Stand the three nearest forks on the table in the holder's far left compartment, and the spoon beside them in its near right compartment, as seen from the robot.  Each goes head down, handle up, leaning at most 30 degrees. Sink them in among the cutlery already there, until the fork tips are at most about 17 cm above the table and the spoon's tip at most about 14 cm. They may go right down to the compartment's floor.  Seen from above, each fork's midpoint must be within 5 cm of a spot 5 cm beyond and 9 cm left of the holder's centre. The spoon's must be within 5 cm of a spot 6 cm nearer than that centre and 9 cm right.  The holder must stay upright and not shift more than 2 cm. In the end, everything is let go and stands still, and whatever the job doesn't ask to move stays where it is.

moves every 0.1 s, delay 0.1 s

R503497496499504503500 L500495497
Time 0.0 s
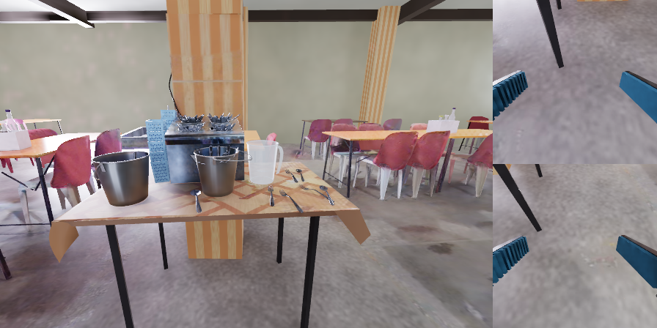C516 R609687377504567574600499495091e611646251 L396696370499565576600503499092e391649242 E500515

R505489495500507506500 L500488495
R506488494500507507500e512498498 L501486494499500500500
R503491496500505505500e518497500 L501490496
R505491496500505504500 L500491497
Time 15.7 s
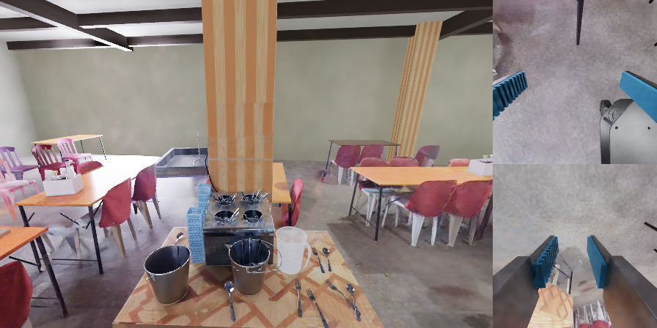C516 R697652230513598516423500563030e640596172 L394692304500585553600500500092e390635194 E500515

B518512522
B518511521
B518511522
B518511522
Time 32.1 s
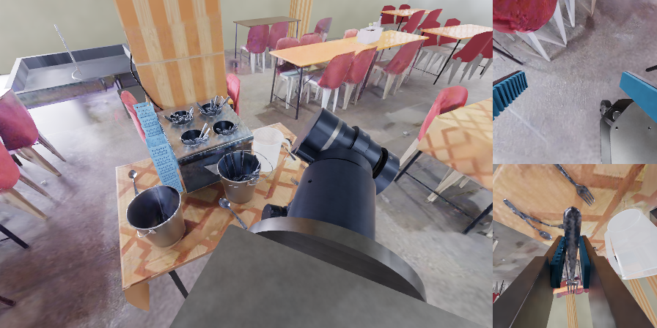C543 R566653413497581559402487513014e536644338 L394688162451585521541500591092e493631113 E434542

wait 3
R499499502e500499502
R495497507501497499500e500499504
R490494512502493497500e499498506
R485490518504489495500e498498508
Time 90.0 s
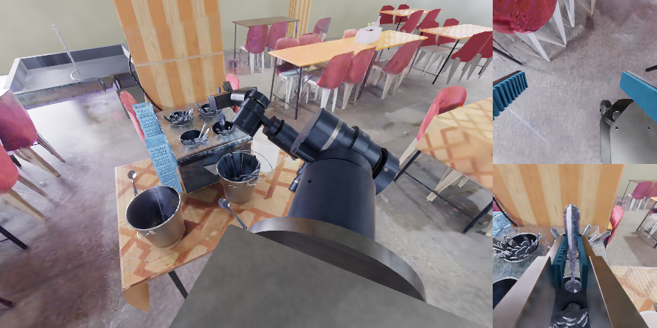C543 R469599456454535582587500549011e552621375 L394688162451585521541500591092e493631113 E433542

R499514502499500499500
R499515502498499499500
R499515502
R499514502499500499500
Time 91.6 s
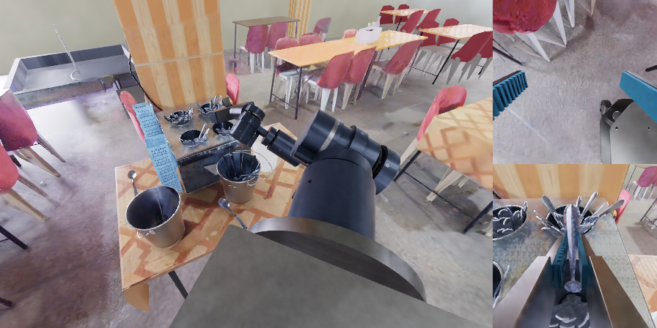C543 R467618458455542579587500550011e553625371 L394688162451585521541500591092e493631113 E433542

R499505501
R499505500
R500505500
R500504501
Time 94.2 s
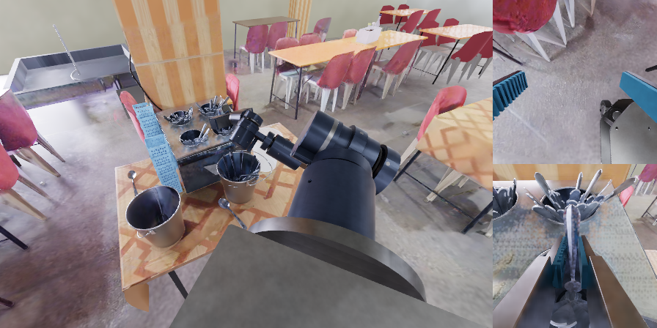C543 R467627460455545578587500550011e553627368 L394688162451585521541500591092e493631113 E433542

R500507500499500500517
R500502499500500499517
R500500500500500500506
hold
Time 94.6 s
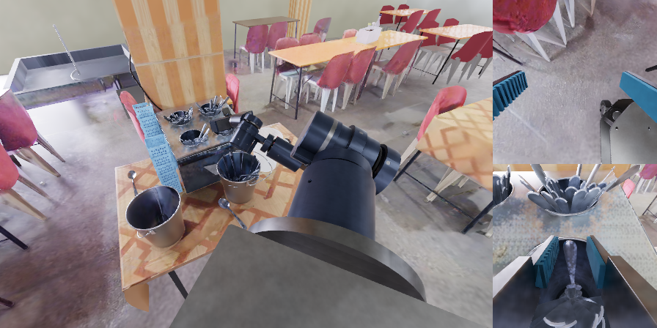C543 R467630460456546577587500550028e554627367 L394688162451585521541500591092e493631113 E433542

hold
hold
R501495498
R503489496
R503487495
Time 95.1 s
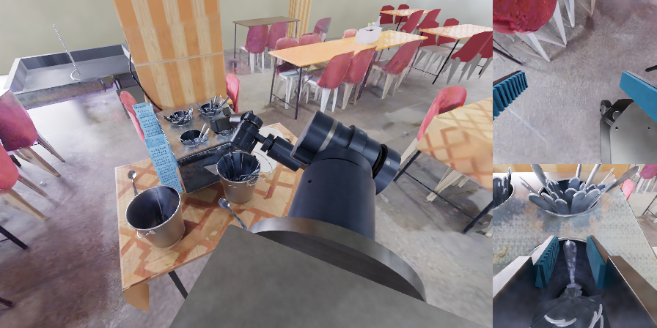C543 R467629459456546577587500550028e554627368 L394688162451585521541500591092e493631113 E433542

R502489496
R502489497
R503488496
R503487495
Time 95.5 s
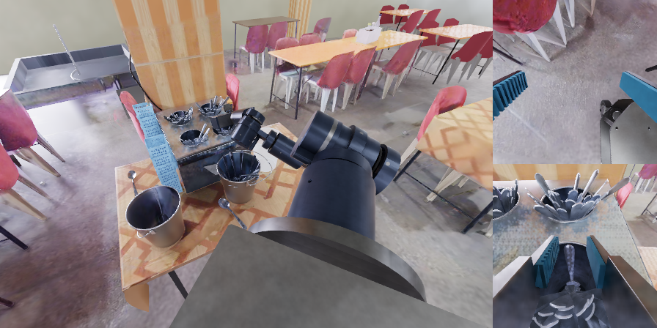C543 R469624457456546577587500549028e554626369 L394688162451585521541500591092e493631113 E433542

R503487495
R502492497
R500498500
hold
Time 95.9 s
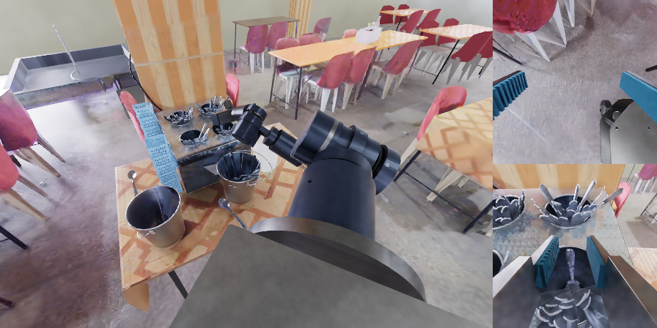C543 R470620456456546577587500549028e555625371 L394688162451585521541500591092e493631113 E433542

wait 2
R513500506499503501500e509497502
R546498521496510504500e530488504
R579489536495517509500e553475506
R592472540496520512500e563462508
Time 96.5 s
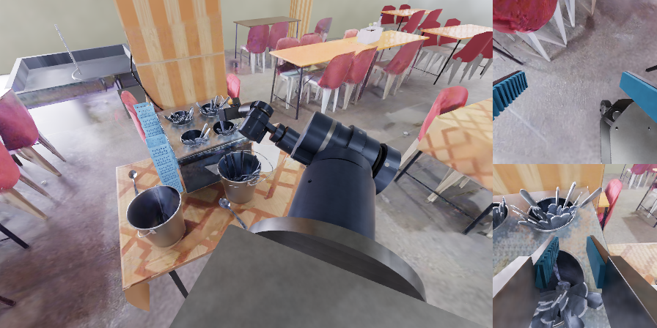C543 R482618462462547580591507540028e562621372 L394688162451585521541500591092e493631113 E433542

R584456535499518512500e558453509
R562452525501514511500e545454508
R534465514501508507500e526468505
R511486505500502502500e509487503
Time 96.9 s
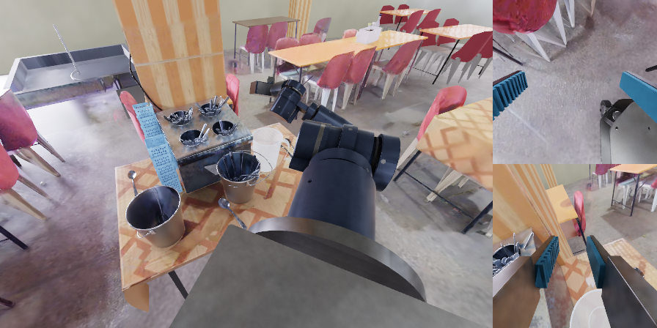C543 R514601475474542587595525517028e584605374 L394688162451585521541500591092e493631113 E433542

R502498501
hold
hold
hold
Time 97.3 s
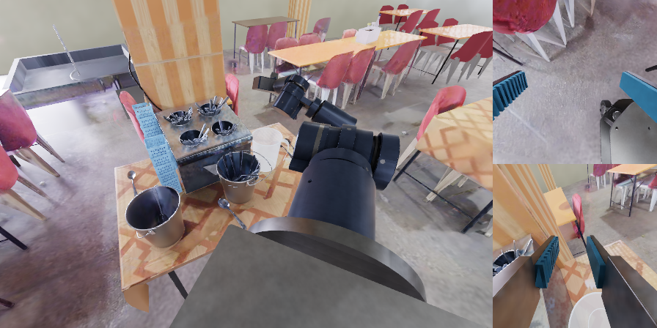C543 R515599475474542587595526516028e586602375 L394688162451585521541500591092e493631113 E433542

R503506501498502501500e500501499
R513524502492506505500e503502496
R528548503483511511500e508504491
R541569500476516516500e512504486
R553582493471522521500e515504483
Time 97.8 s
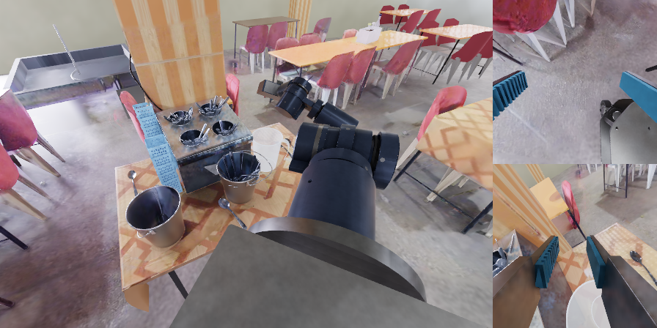C543 R523613476478554581592539499028e588603372 L394688162451585521540500591092e493631113 E433542

R563590483467529524500e518504480
R570592471466535526500e519502477
R573587461466540527500e521500475
R574579452467544528500e521498474
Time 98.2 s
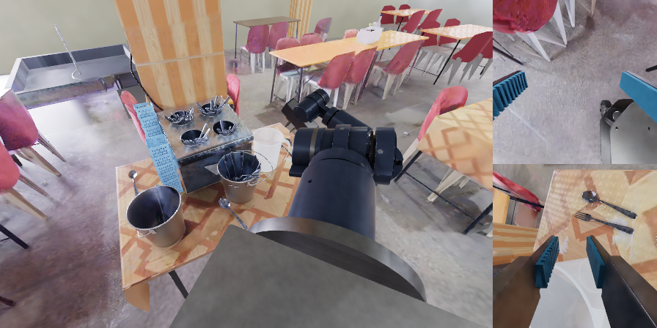C543 R550651467485581557557554438028e595604363 L394688162451585521541500591092e493631113 E434542

R571566447470547527500e521496473
R566552447473547525500e520494474
R558537451477545522500e518492476
R550525457481541519500e516491478
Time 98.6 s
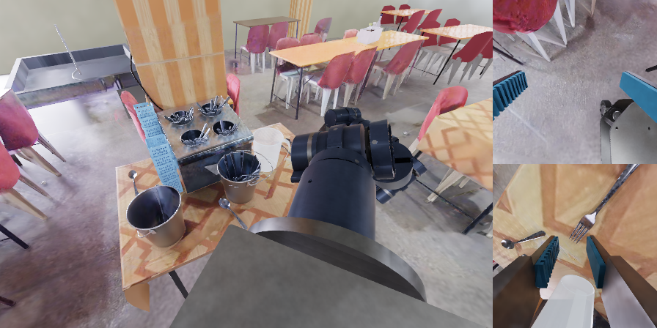C543 R579677445479593531481527406028e603602353 L394688162451585521541500591092e493631113 E434542

R541516466486535516500e513492481
R530509476490527511500e509494486
R517504486494515506500e505496492
R506501495498505502500e502498497
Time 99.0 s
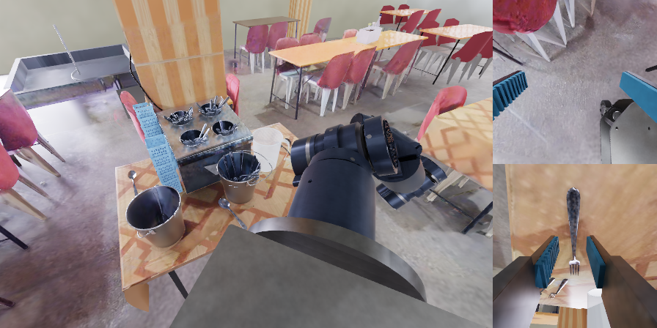C543 R595683432472593525437502423028e608599345 L394688162451585521541500591092e493631113 E434542

R502501499
hold
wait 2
R498508501500498501500e497504504
R495524504500495501500e490511512
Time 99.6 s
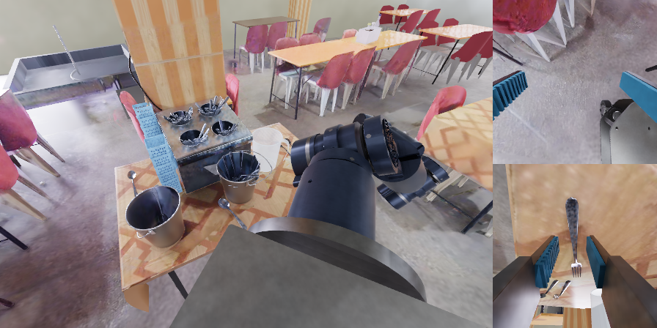C543 R596684431472593524435500424028e608599345 L394688162451585521541500591092e493631113 E434542

R494527505500495500500e488512513
R496513503e494506506
R498502501
hold
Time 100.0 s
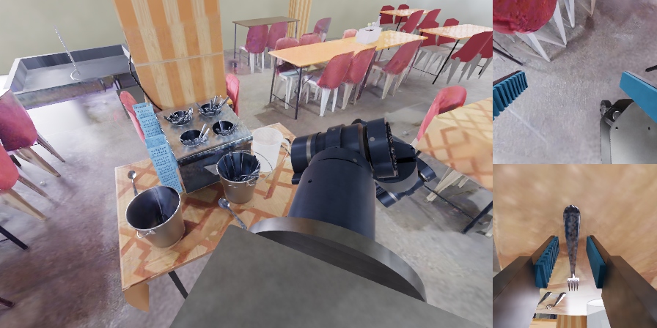C543 R595692432471593522439500421028e605602349 L394688162451585521541500591092e493631113 E434542

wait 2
R500502501e499501501
R498506502e497503503
R497507502e497504503
R498504501e498502501
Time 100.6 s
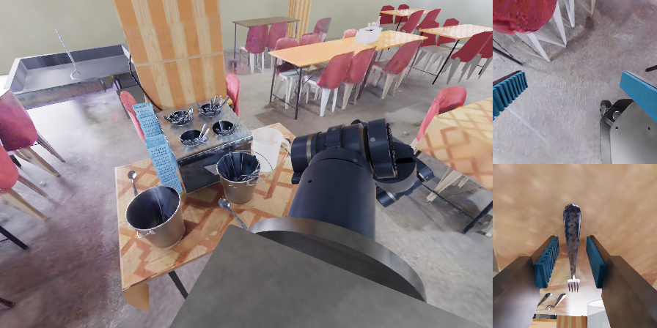C543 R594693432471593522439500421028e605603349 L394688162451585521541500591092e493631113 E434542

hold
hold
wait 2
R500500500500500500495
R500500500500500500495
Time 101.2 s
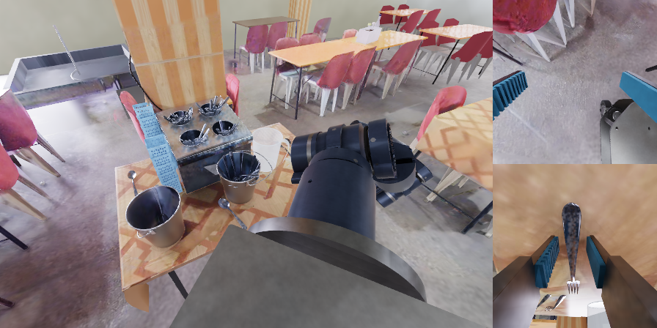C543 R594694433471593522439500421027e604603349 L394688162451585521541500591092e493631113 E434542

hold
hold
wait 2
R500500500500500500493
R500500500500500500493
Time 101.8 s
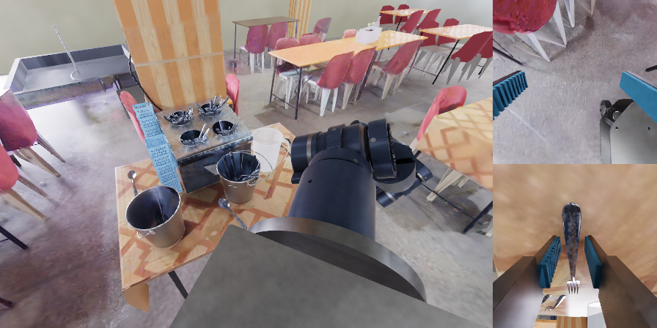C543 R594694433471593522439500421023e604603349 L394688162451585521541500591092e493631113 E434542

hold
hold
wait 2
R500500500500500500493
R500500500500500500493
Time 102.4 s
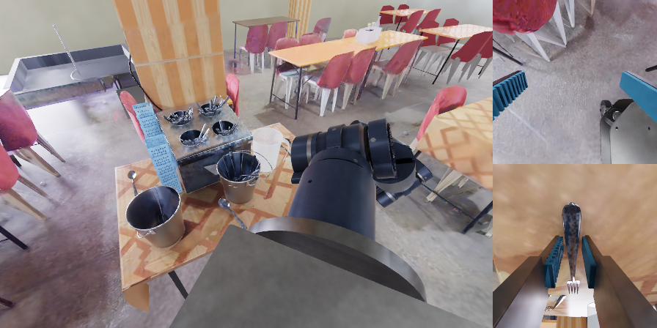C543 R594694433471593522439500421017e604603349 L394688162451585521541500591092e493631113 E434542

hold
hold
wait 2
R500501500500500500495
R500500500500500500495
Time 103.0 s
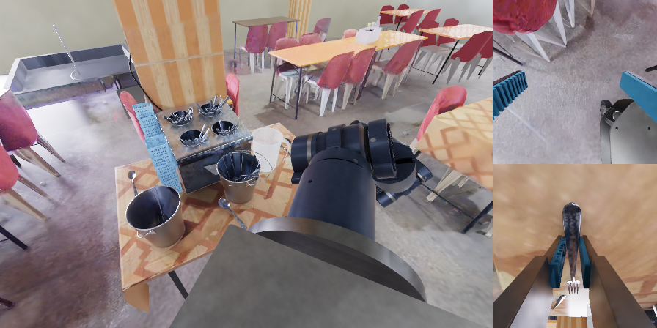C543 R594694433471593522439500421014e604603349 L394688162451585521541500591092e493631113 E434542

R500500500500500500495
R500501500500500500504
hold
hold
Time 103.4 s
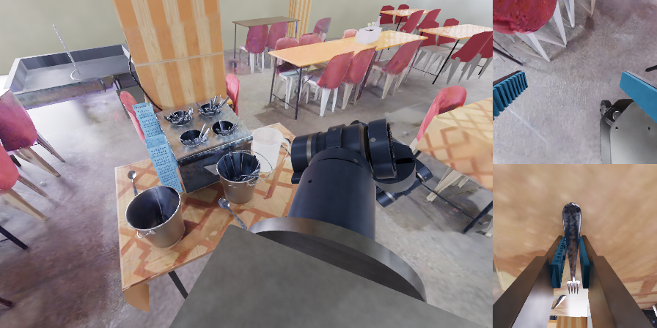C543 R594694433471593522439500421013e605603349 L394688162451585521541500591092e493631113 E434542

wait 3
R501494500
R501488499
R500486500
R502489499
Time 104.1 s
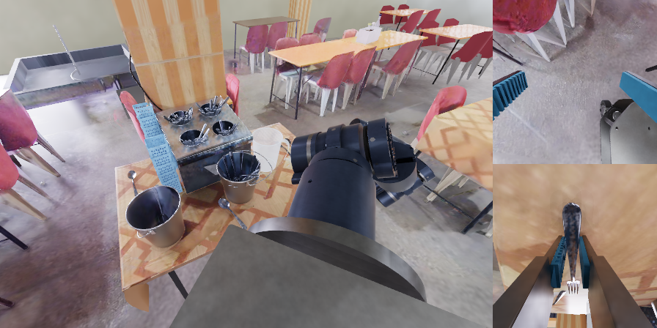C543 R594691433470593523439500421013e605602349 L394688162451585521541500591092e493631113 E434542

R503489498
R504488497e509486497
R504487497e509484497
R504487497
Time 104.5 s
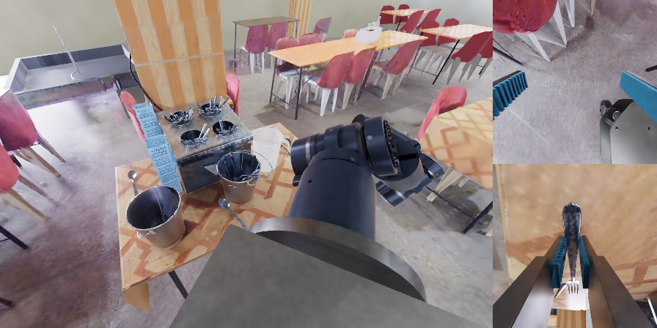C543 R595686432470593522439500421013e608598348 L394688162451585521541500591092e493631113 E434542

R504487497
R503493498
R501499499
hold
